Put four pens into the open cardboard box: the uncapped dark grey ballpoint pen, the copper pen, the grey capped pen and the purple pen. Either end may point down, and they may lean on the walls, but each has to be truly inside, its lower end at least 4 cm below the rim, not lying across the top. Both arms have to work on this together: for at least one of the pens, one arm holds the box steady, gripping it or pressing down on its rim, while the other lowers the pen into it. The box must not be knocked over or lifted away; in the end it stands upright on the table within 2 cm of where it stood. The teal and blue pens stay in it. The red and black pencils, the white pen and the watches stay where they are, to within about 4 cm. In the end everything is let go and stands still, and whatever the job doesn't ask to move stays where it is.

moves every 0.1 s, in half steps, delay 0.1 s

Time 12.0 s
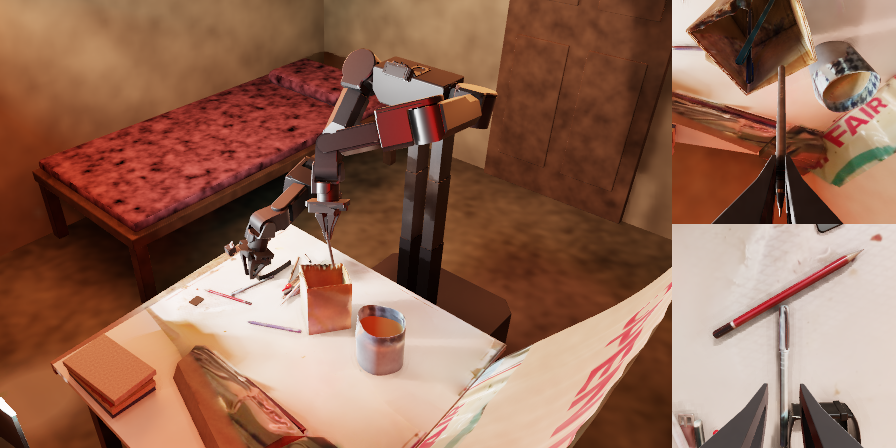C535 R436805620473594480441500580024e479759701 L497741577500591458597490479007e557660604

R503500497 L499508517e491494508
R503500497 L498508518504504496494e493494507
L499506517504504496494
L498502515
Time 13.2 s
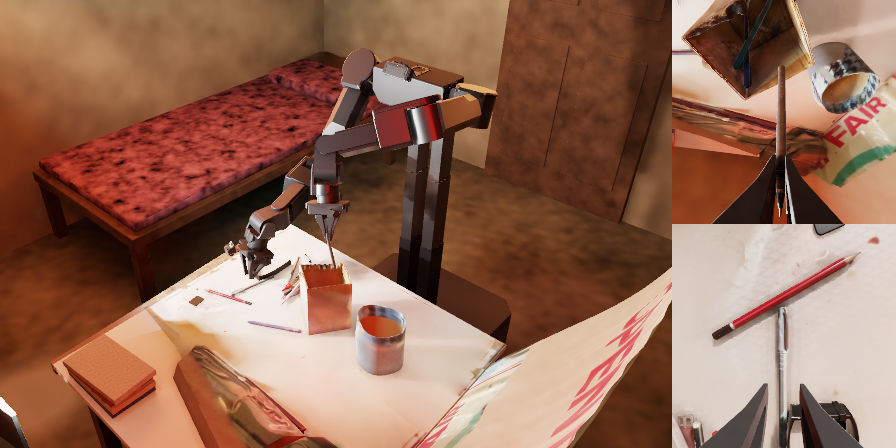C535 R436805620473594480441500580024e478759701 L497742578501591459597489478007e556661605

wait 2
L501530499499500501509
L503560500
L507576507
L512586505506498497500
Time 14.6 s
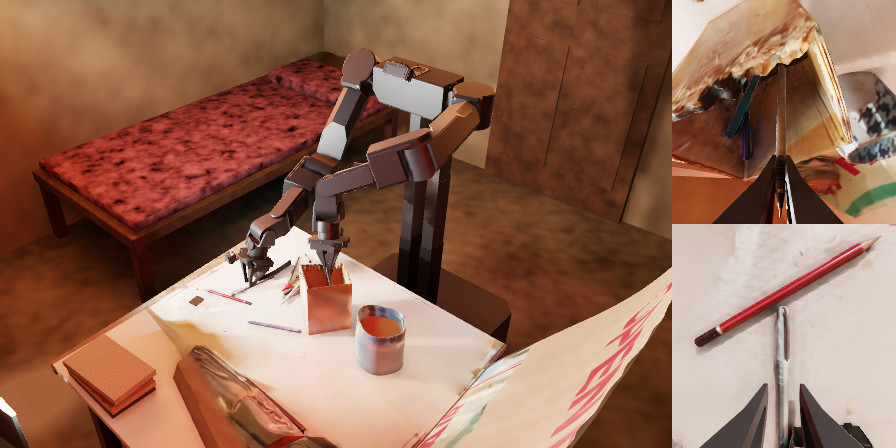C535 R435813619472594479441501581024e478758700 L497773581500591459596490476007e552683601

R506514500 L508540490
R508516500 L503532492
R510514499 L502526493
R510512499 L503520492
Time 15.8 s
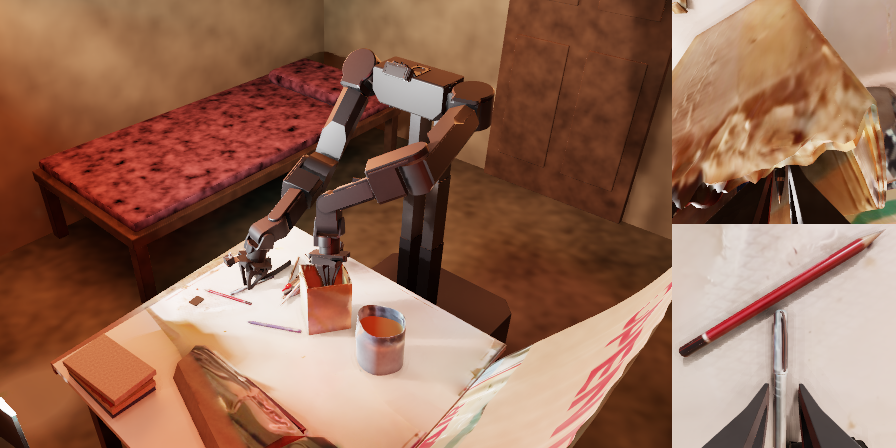C535 R435815619472594479442501581021e477756699 L497784581500591459596489475016e551692600

R507512505501500499495 L505502488
R508510503500500497495 L506502489
R510508502500500497495 L508504490
R507508502501500499495 L508504490
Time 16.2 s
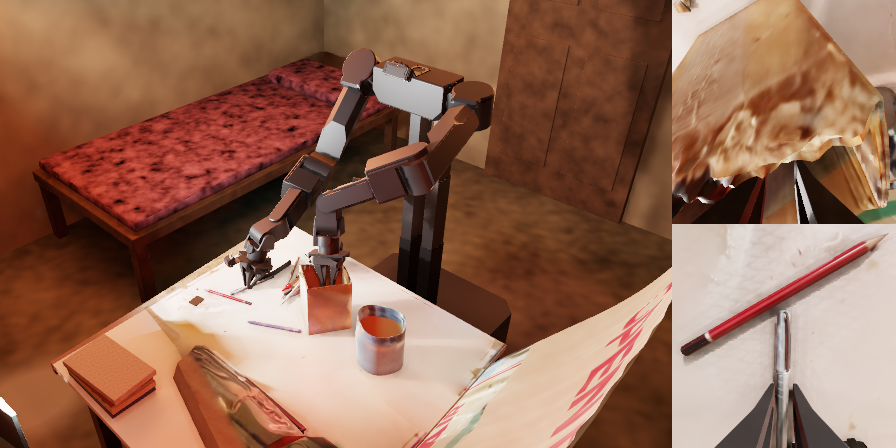C535 R435816619471593479441500581012e477756699 L497784581499591459597490476021e551692600

R505508503501500499495 L506502492
R504508504501500499495 L505500493
R503506506501500499495
R503506506501500499495
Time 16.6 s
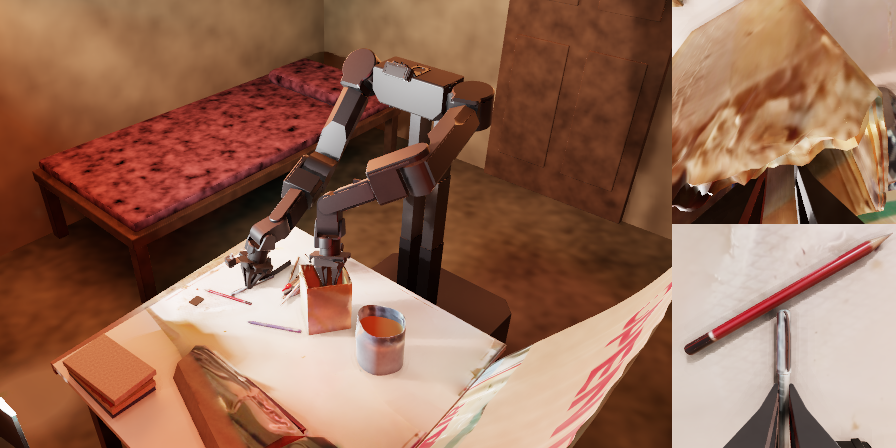C535 R435816619471593479441500580007e477756698 L498785580500591459597490477021e552693600

R501506504501500499495
R501506504501500499509
R501506504
R501506504
R503506503
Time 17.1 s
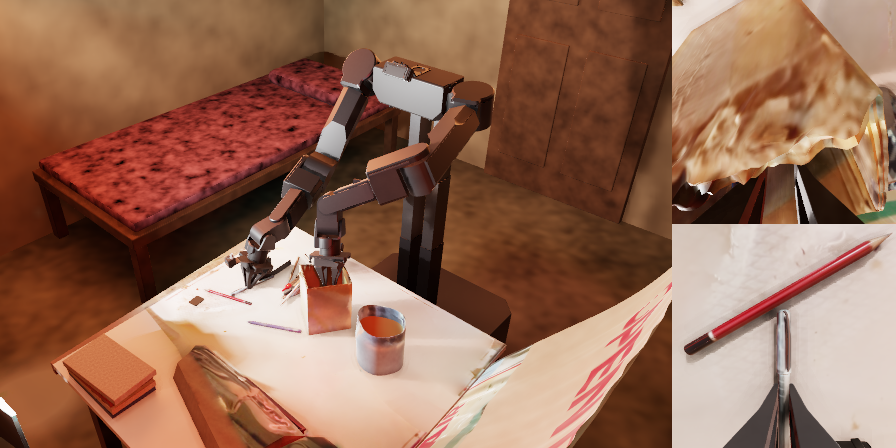C535 R435816619471593479441500580008e477756698 L498785580500591459597490477021e552693600

R501506504
R501506504
R501506504
R501506504
R501506504
R501506504
R501506504
R501506504
R501506504
R503506503
R503506503
R501506504
R501506504501500499490 L500482500
R501506504 L500464500
R505490503 L499442501
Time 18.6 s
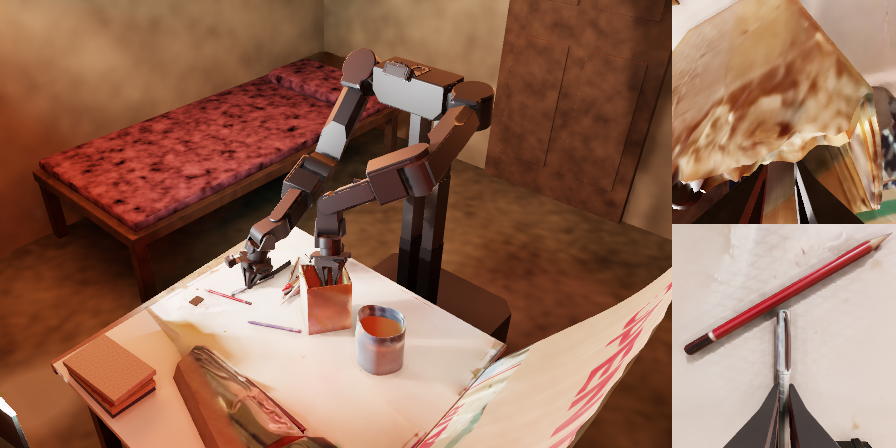C535 R435816619471593479441500580007e477756699 L499784579501591458597489478021e552692600

R508476500 L493424504
R507444493 L488416505
R506416486497498505494 L494418508
R503414476485496516494 L492444512507494502500
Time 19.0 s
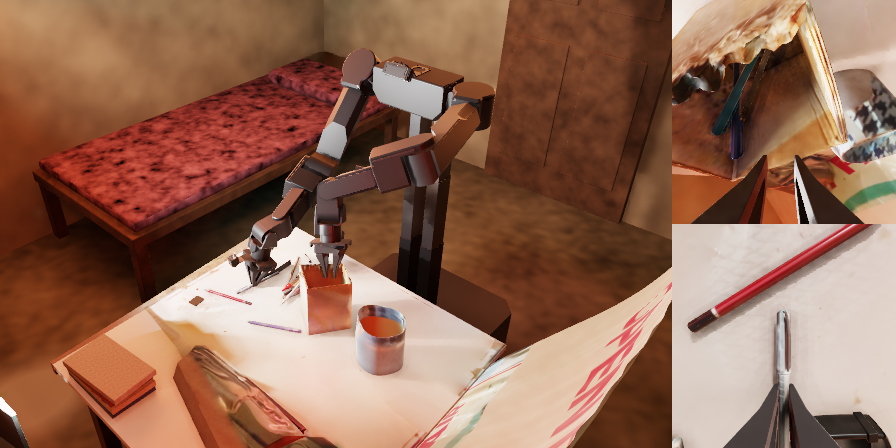C535 R440812621477596484442500581007e478758701 L499769579501591458597489478021e555684599

R503420468473492524494 L488470516512484505500e492474510
R523436471469490525494 L483486518517474507500e485488511
R531438478469490528494 L480482507512470505500
R534428472467488529494e515528535 L474480513517468507511
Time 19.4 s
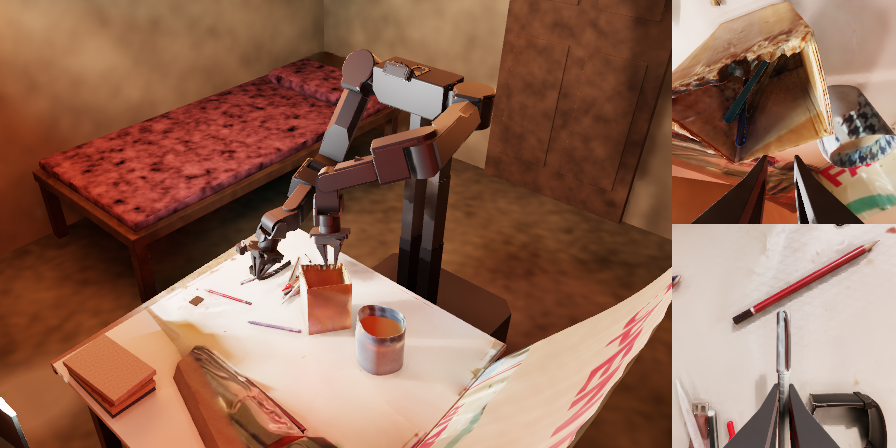C535 R444806619467590471439503579007e480763705 L499766582504595468599492491021e555680599

R536418468463488531494e512522532 L468482521519468510511
R534416469463488531494 L473490521519468507507e476490516
R541424474464488529494 L476492521519468507500e472482520
R542426475466488531494 L481486506510470502500
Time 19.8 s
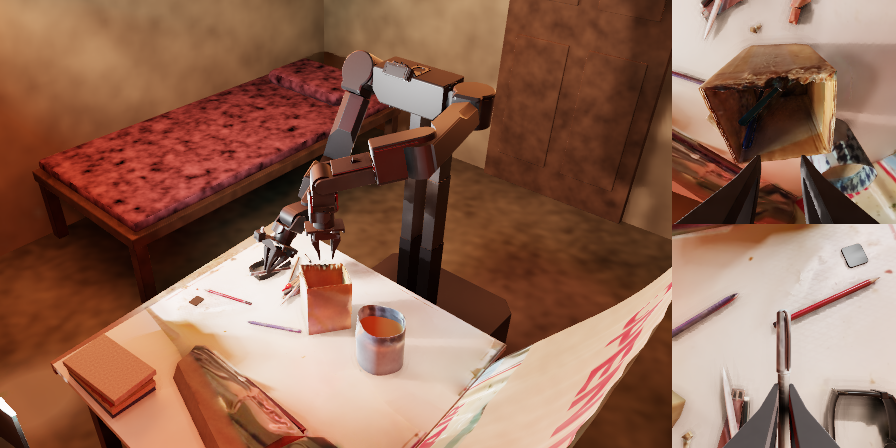C535 R451797616455575452433507574007e485769712 L495764587505599486599497514031e554680600

R545424476464488529494 L476474503512468505500
R547424474466488528494 L477480504514466506500
R547424474466488528494 L478482509512468505500
R550422474465488526494 L483482508513470502500
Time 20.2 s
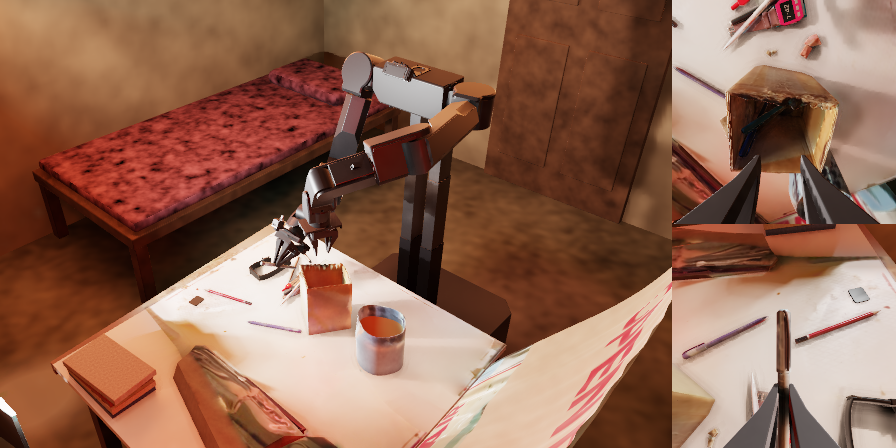C535 R458790614446555437428508569007e491774718 L492761591503600501593497537031e551679602

R552422475465488526494 L481482506512468505500
R555424475465488526494 L480484507512468505500
R554426476465488526494 L487482509514470504500
R552426477465488526494e507502499 L488484505513468502500e518510487
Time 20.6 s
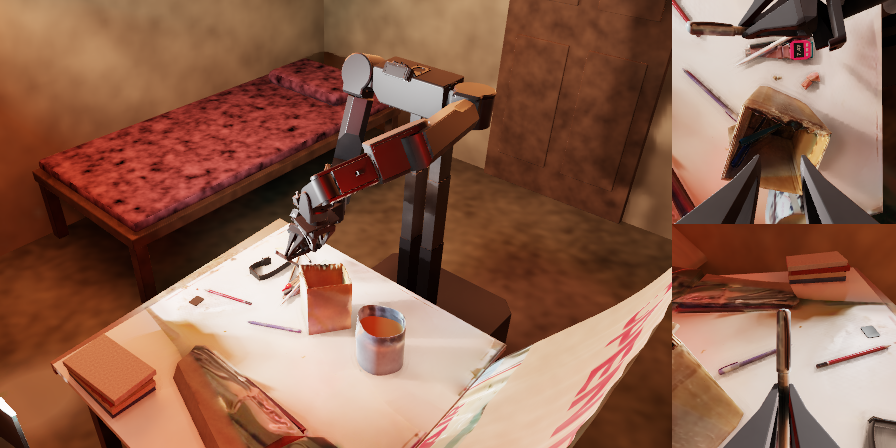C535 R466781611443531424422508562007e496777721 L488758595497599515582493557031e551677603

R552426477467490527494e502500496 L490484504513468502500e530518476
R549426480467490527494 L488486516522468510500
R542436484471490521494 L495500521520476504500
R535448488478492517494 L494498527515486502500
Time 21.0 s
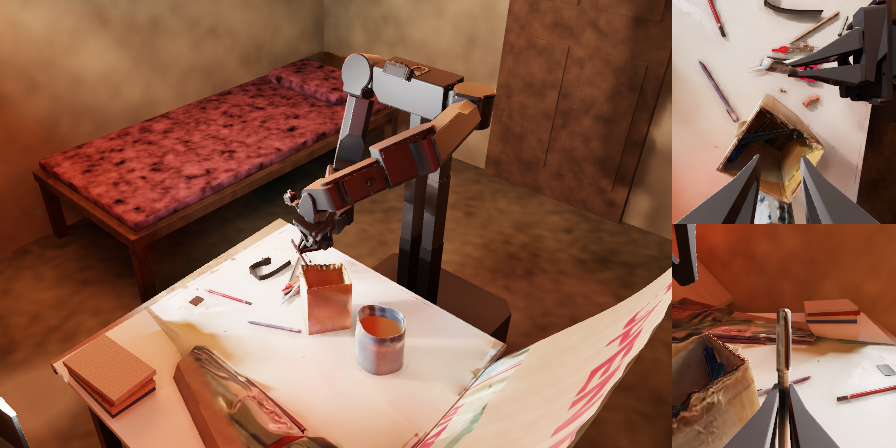C535 R475773608444506417418506556007e498778722 L486754594489597523565490575031e555678600

R522458488485496511494 L492498524514480504500e524516484
R512466489491498505494 L493494525520472504500e534518478
R506470492494498503494e482492489 L494492529524474506500
R506470492496498504494e479490489 L494494527517480504500
